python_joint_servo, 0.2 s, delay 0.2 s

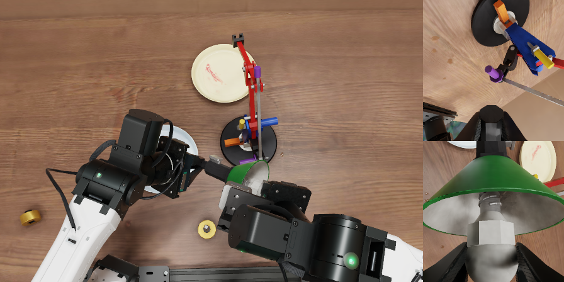R joints 72 69 77 -79 30 -9, 152 -49 281, 57 14 -81, 81 -28 52, 36. L joints -23 64 55 -48 27 -96, 229 72 217, 26 -61 -75, 84 -24 49, 15. Camera 36 40 917, 32 1 -95, -2 -100 -1
right.servo_j([1.263, 1.197, 1.342, -1.373, 0.516, -0.153])
right.gripper.move(0.036)
left.servo_j([-0.401, 1.123, 0.965, -0.845, 0.478, -1.679])
left.gripper.move(0.015)

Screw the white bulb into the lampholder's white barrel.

right.servo_j([1.256, 1.206, 1.354, -1.376, 0.513, -0.157])
right.gripper.move(0.000)
left.gripper.move(0.000)
